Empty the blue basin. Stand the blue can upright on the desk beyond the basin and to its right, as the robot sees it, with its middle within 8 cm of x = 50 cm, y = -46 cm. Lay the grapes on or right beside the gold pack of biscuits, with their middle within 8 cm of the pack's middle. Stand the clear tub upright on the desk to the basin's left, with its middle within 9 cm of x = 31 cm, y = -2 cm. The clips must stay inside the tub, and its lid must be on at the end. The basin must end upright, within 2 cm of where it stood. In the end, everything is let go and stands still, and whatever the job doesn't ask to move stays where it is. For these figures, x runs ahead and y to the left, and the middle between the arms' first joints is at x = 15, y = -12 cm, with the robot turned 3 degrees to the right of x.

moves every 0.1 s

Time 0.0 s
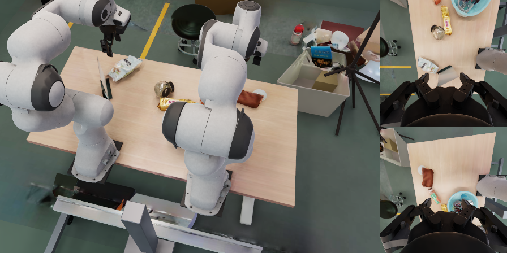C558 R544755465499600497470497405085e509669354 L420753501499600501475500403085e390669386

R493504497498503498500
R487507495496505497500
R477513491494508494500
R472514489493511492500
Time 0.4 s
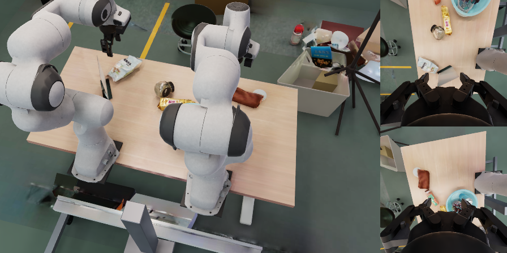C558 R538758462504599490461493408085e508669354 L420753501499600501475500403085e390669386

R478511491495508494500
R479510492495507494500
R478512490494510493500
R476513491494508493500
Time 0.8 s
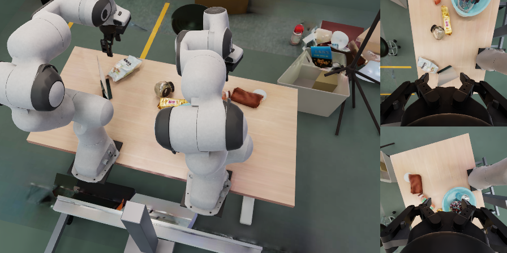C558 R528764458513597481449490415085e505669355 L420753501499600501475500403085e390669386

R475513493496508493500
R476513490495510493500
R477512491495508493500
R476512493495508493500
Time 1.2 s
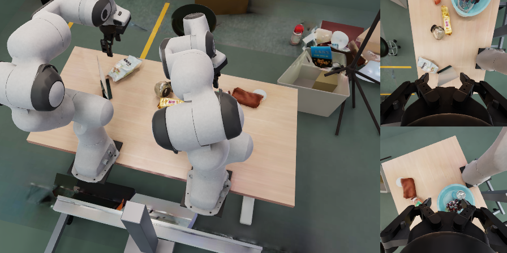C558 R519769454520594472438491422085e503667359 L420753501499600501475500403085e390669386

R476512491495510491500
R477512492495508492500
R477512492496507492500
R476513490495509491500
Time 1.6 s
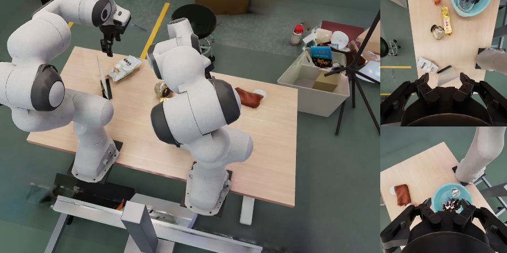C558 R509774449528589463427494432085e502666365 L420753501499600501475500403085e390669386

R477514492496507492500
R486517492497505495500
R497518490499504496500
R497521488499503496500
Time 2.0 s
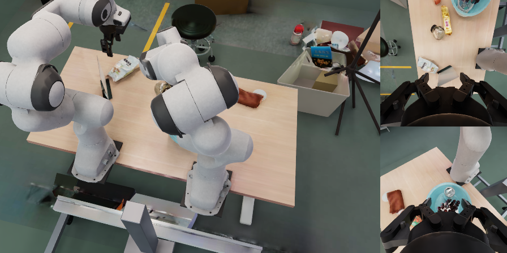C558 R504781445533584458422498437085e502664372 L420753501499600501475500403085e390669386

R495517491499503497500
R496512494499503498500
R498507498
R501506498
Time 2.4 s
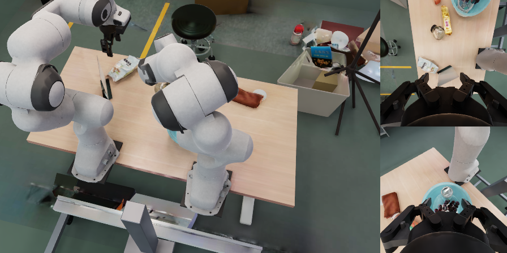C558 R503785442534583456420500439085e502663375 L420753501499600501475500403085e390669386

R502506497
R503508497
R502507497
R501507497
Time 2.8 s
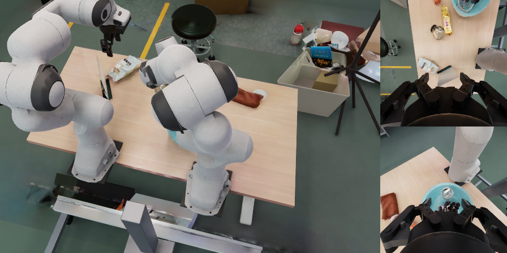C558 R505788441534583456421500439085e502663375 L420753501499600501475500403085e390669386

R501507497
R501506498
R500503499
hold
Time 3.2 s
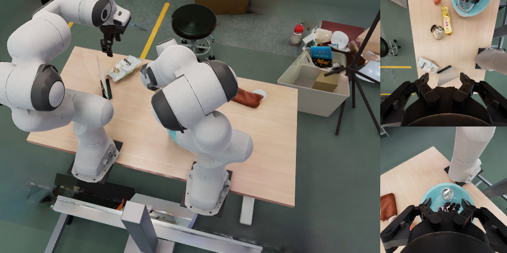C558 R505789440534583456421500439085e502663375 L420753501499600501475500403085e390669386

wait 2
R500508497
R502515494
R506523489
R509526488
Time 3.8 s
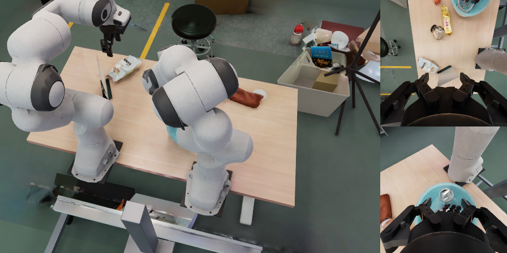C558 R506796437533583456420500439085e502663378 L420753501499600501475500403085e390669386

R509523489
R508519491
R506513494
R506512495
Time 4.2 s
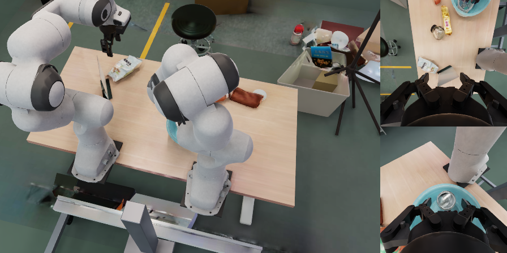C558 R509803433533583456420500439085e503662381 L420753501499600501475500403085e390669386

R503507498500500500460
R501502500500500500460
R500499501500500500460
R501499500500500499460
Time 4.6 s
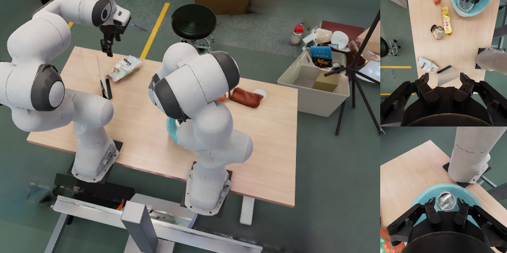C558 R510804433533583456420500440058e503662383 L420753501499600501475500403085e390669386

R501499500500500499460
R501499500500499500460
R501500500500499500460
R501500500500500500460
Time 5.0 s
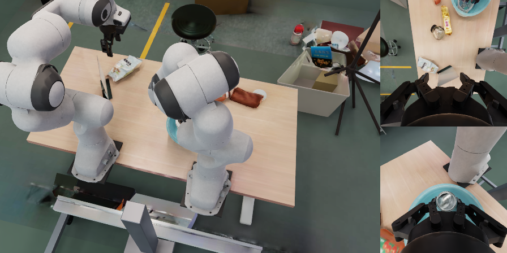C558 R510804433533583456420500439048e503662382 L420753501499600501475500403085e390669386

R501500500500500500460
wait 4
R501489500
R501479500
R499460500
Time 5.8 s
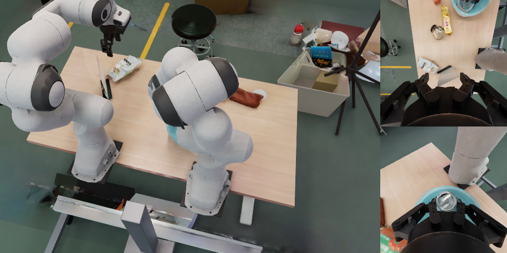C558 R511799433534583456420500439048e502664375 L420753501499600501475500403085e390669386

R497449499
R498448499
R499454499
R499476499
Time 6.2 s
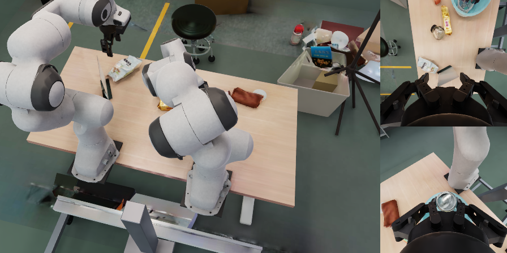C558 R510780433533584456420500439048e501668358 L420753501499600501475500403085e390669386

R500492500
R500501499
hold
R499498501
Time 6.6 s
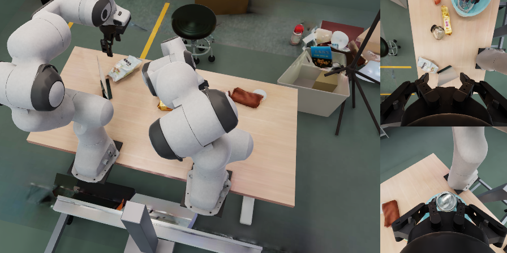C558 R510779433533583456420500439048e501669357 L420753501499600501475500403085e390669386

hold
hold
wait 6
R512500508
R524500516
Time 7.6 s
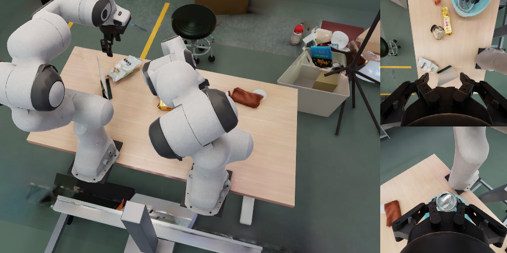C558 R513779434534583456421501439048e501668358 L420753501499600501475500403085e390669386

R532500522
R531500522
R529499520
R518500512
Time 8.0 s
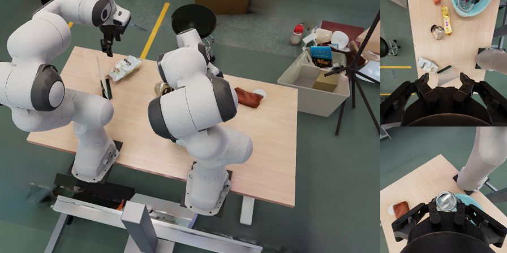C558 R525779443533583456420500440048e501665368 L420753501499600501475500403085e390669386

R519501513
R523500517
R532500522
R521501514
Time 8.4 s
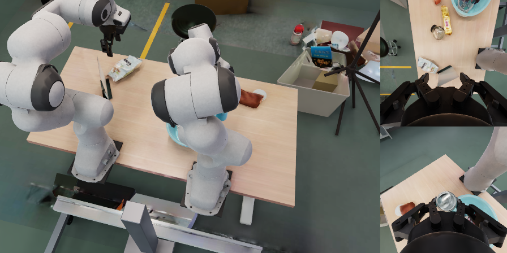C558 R535779449533583456420500440048e503663376 L420753501499600501475500403085e390669386

R518500513
R522499516
R532500521
R521502514
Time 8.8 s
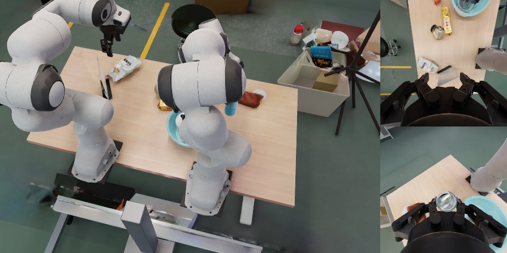C558 R545779456533583455420500440048e506662384 L420753501499600501475500403085e390669386

R518501513
R521499516
R531500522
R521502514
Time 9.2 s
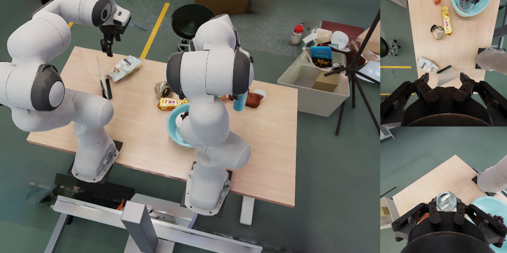C558 R555779462533583455420500440048e512661392 L420753501499600501475500403085e390669386

R515510512
R515519511
R521524514
R514529509
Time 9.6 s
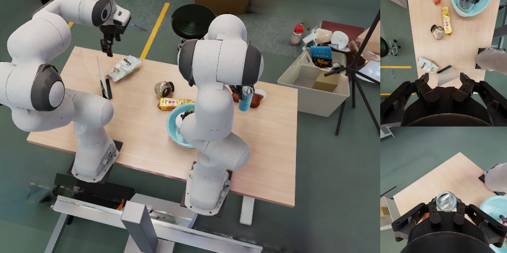C558 R562786467533583455420499440048e519662401 L420753501499600501475500403085e390669386

R504528504
R497529501
R500517501
R501512502
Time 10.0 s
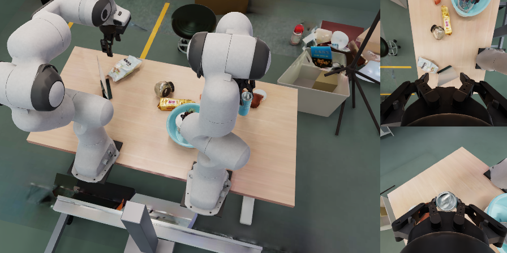C558 R562796467533583455420500440048e525663408 L420753501499600501475500403085e390669386

R501512501
R499517500
R500515500
R500509500
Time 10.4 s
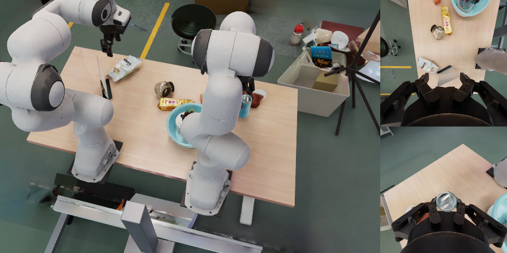C558 R562801467533583455420500440048e527665411 L420753501499600501475500403085e390669386

R500507500
R499507500
R500508500
R500508501
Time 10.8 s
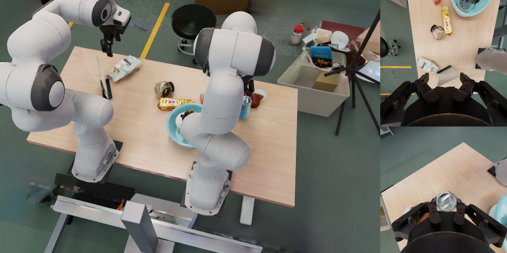C558 R562804467533583456420500439048e529665413 L420753501499600501475500403085e390669386

R500508501
R500504501
R499501500
hold
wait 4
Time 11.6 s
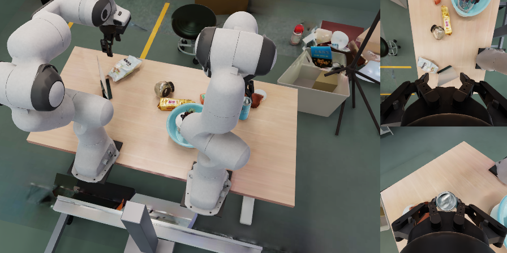C558 R562805467534583456420500439048e530666414 L420753501499600501475500403085e390669386

R499501500500500500537
R499501500500500500537
R500501500500500500537
R500501500500500500530
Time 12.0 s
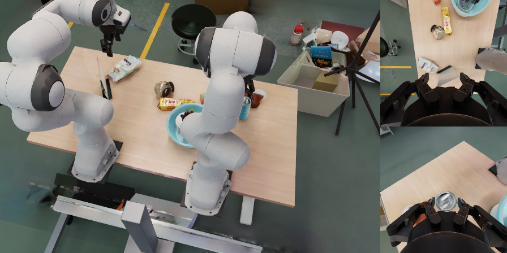C558 R561805467534583456421500439069e529666414 L420753501499600501475500403085e390669386

R501501500500500500520
R501500500500500500512
R501500501
hold
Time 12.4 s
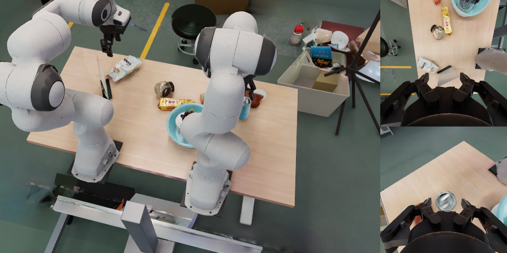C558 R562805467534583456421500439085e529666414 L420753501499600501475500403085e390669386

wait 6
R499490502 L507502496500503500500
R497479504 L514504491500506501500
R497466504501501501500 L522506486500509501500
R497463502501501503500 L523507485500511501500
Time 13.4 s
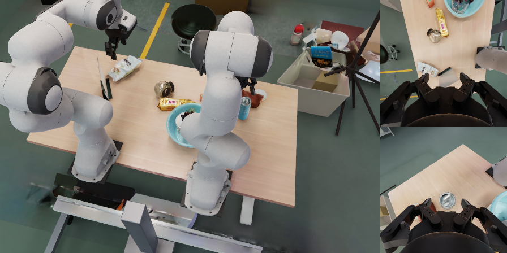C558 R561796469533584457420500440085e525664409 L426754497497600500465499406085e388670386

R499465501501501504500 L522507486500510501500
R508476496504503507500 L525508485500511501500
R517485492506505510500 L529508483500513501500
R519491489506505510500 L525507484500510501500
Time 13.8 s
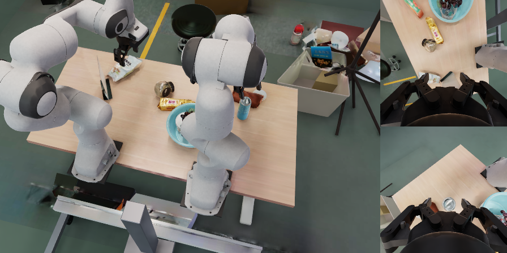C558 R566787467522589460417495444085e520662400 L437758490495600501449498414085e386670386

R516491491506504510500 L523507485500510501500
R514490492507505511500 L525508484499512501500
R516490491506505510500 L525508485499511501500
R518491491506504510500 L525508486499511501500
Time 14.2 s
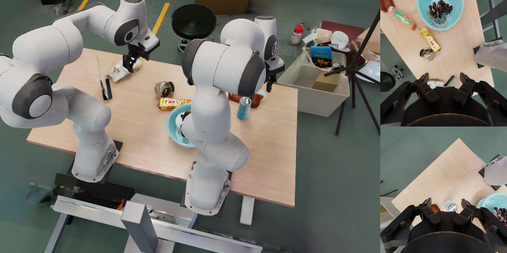C558 R574783464506594467414488450085e520661395 L446761484493600501435496424085e384669388

R514490493506505511500 L526508485499512501500
R515489492506505510500 L526507485499510501500
R517489491505505510500 L526507485499510501500
R515490493505505511500 L526507485499512501500
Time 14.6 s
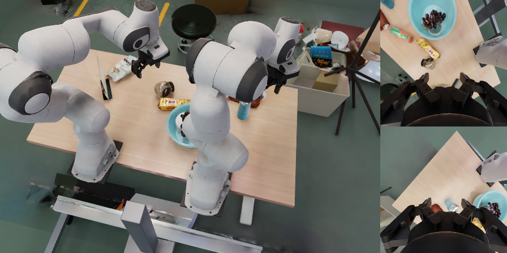C558 R581779460490596475413479455085e522661393 L457764478492600501423494436085e384667392

R516490494505504511500 L525507485499511501500
R514491495504503509500 L526507485499510502500
R509493497503503508500 L526508485499512502500
R507494497503503506500 L526507485499511501500
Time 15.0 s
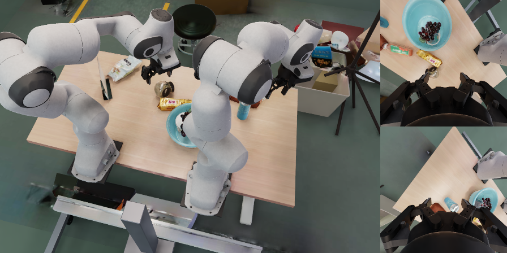C558 R587776458477595481414471459085e525661394 L467767471489599502413491451085e387665398

R506496498502501504500 L525507485498510501500
L526507485498512501500
R496500503 L526508485499511501500
R498499502 L526508485499510501500
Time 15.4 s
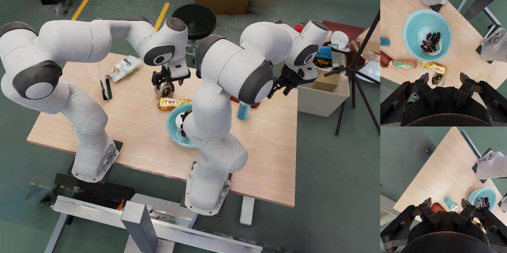C558 R588775457475595482414469459085e526661394 L477770465488599502407489466085e392663404

L525507485498511502500
L526507485498510502500
L526507486499511502500
L526507486499512502500
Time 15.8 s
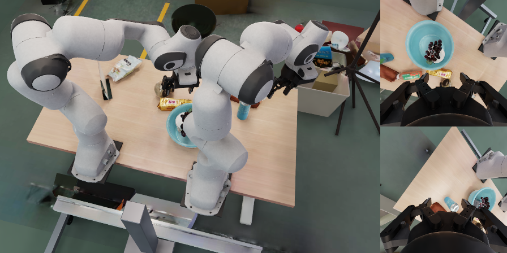C558 R588775458474595482414469459085e526661394 L488773458485599502403486482085e399661410

L525507484498510501500
L524511486498510501500
L523514487498512502500
L524515485499511502500
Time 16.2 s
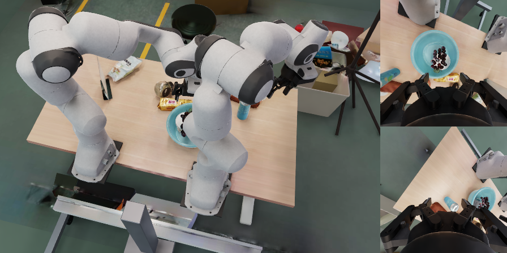C558 R588775458474595482414469459085e526661394 L498778452483599501401483500085e407661416

L517519490499507501500
L507520497499504500500
L503521497499503500500
L505517496500503500500
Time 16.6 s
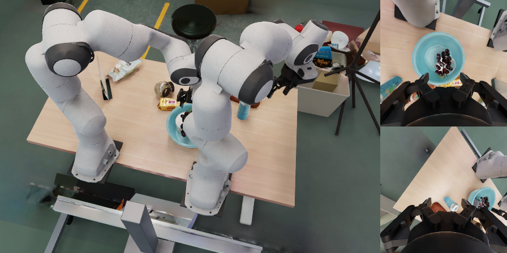C558 R587775458474595482414469459085e526661394 L501786449483599501402483506085e413662421

L504512497
L503507498
L501507500500501500500
L500507500
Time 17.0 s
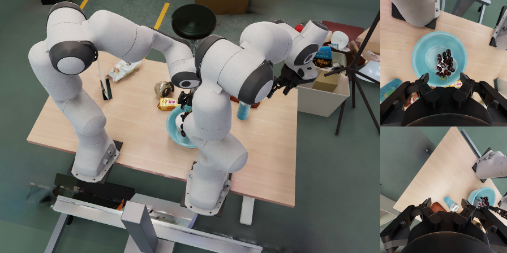C558 R587775458474595482414469459085e526661394 L502789449483598501402483508085e416662423

L500509500
L500508500
L500507500
L500507500
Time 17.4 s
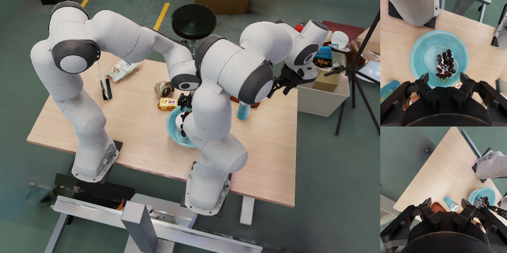C558 R587775458474595482414469459085e526661394 L501792449483598501402483508085e417663424

L500504500
hold
hold
hold
L497506502500502500500
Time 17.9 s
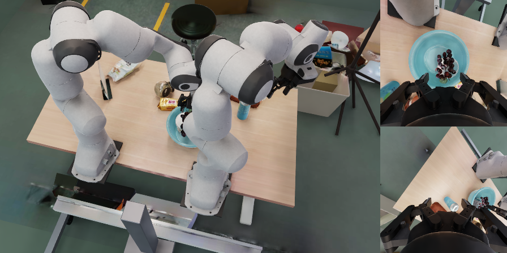C558 R587775458474595482414469459085e526661394 L501793449483598502402483509085e418663425

L493513503500504500500
L491523503
L493529502
L496526501
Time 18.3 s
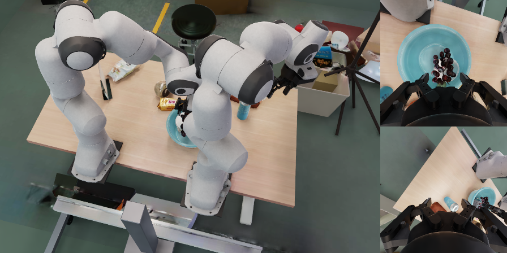C558 R587775458474595482414469459085e526661394 L498802449483598502402482512085e421664428

L498521501
L499514501
L498512501
L499508501500501500460
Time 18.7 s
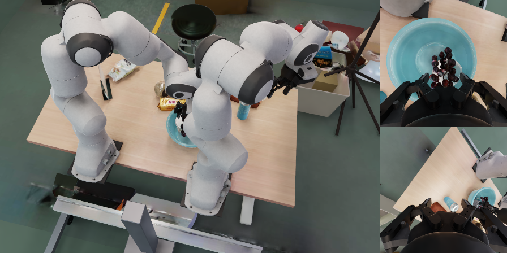C558 R587775458474595482414469459085e526661394 L497808450483598502402483512083e424665431

L500503501500501500460
L501500500500500500460
L500500500500500500460
L499501500500500500460
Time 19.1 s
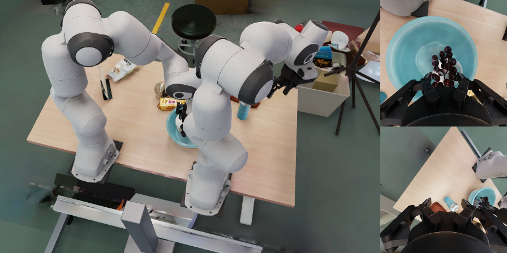C558 R587775458474595482414469459085e526661394 L497808450483598502402483512066e424665432

L499501500500500500460
L499501500500500500460
hold
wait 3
L499494500
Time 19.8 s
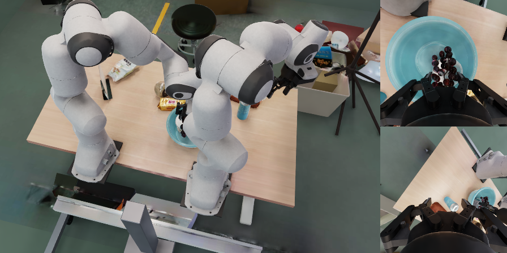C558 R587775458474595482414469459085e526661394 L497808450483599502402483512065e424665431

L500487500
L500474499
L501466498
L501465498
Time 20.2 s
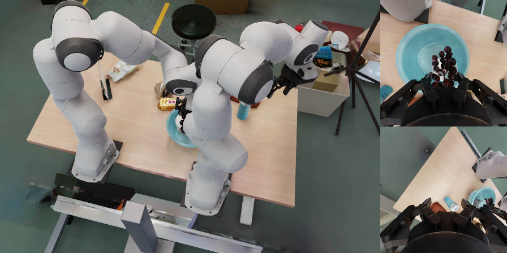C558 R587775458474595482414469459085e526661394 L497798450483599503402483512065e418663425

L501468499
L501483498
L501494498
L501501498
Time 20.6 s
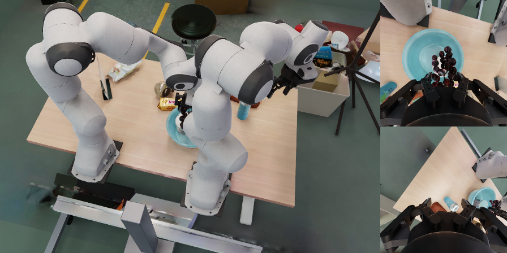C558 R587775458474595482414469459085e526661394 L496792450483598503402482512065e414662421

L502500499
L502499499
hold
hold
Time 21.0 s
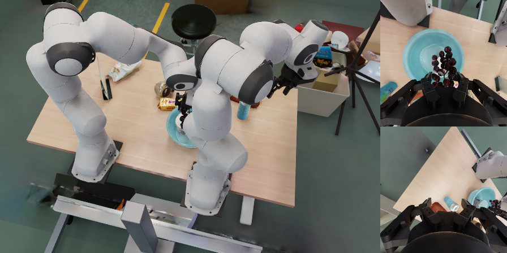C558 R587775458474595482414469459085e526661394 L497792450483598502402483512065e414662422

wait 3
L499500503500495499490
L497500506500491498490
L495500510501487496490
L493499511501484496490
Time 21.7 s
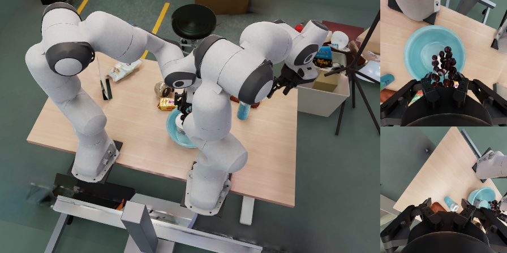C558 R587775458474595482414469459085e526661394 L496792452486599500401486497065e413662421

L493499511501483495490
L494500512500483495490
L493500512500483496490
L493500511500483496490
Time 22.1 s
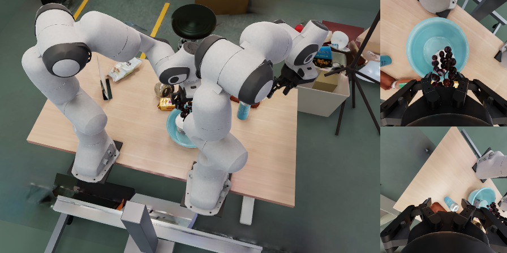C558 R587775458474595482414469459085e526661394 L493792457492600497405492471065e410661420

L494499511500483496490
L493500511499483496490
L493500512499483496490
L494499512499483496490
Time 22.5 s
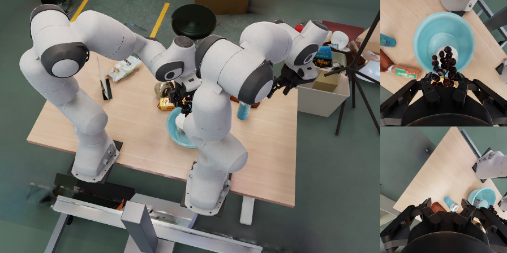C558 R587775458474595482414469459085e526661394 L491792462499600494415496447065e408661419

L493499510498483497490
L493499511498483497490
L493500512498483497490
L493500511498483497490
